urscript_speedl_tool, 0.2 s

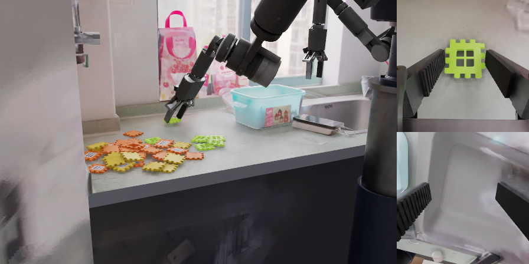R 460 272 1648, -2 100 -4, 70 4 71, 75. L -92 384 1459, -42 82 38, 68 1 74, 53. Camera 409, 0 29 96, 100 0 0

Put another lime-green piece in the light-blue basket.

speedl(in_tool([0.000, 0.000, 0.000, 0.00, 0.00, 0.00]), a=5) # right
rq_move(0) # right
speedl(in_tool([0.005, 0.086, -0.126, -0.26, -0.08, 0.31]), a=5) # left
rq_move(126) # left
